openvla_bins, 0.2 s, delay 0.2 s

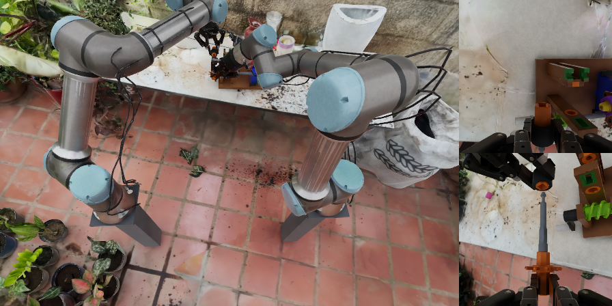R -59 -322 1073, -58 18 80, 80 28 52, 17. L -70 -454 1153, 16 64 76, 99 -9 -13, 29. Camera 944, 2 -50 -87

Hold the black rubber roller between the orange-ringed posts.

142 134 136 130 127 127 0 133 129 134 129 128 128 1
